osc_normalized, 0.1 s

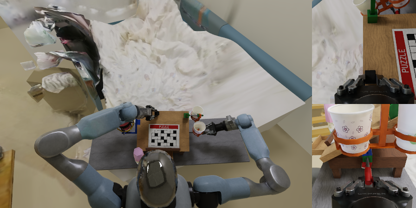R 399 -299 188, 4 86 -50, 100 -7 -3, 16. L 486 -23 324, 39 -52 -76, -87 6 -49, 24. Camera -92 0 1296, 56 -2 -83, -5 -100 -2

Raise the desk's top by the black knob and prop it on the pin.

[0.000, 0.023, 0.002, 0.000, 0.000, 0.000, 1.00, 0.000, 0.000, 0.000, 0.000, 0.000, 0.000, 1.00]
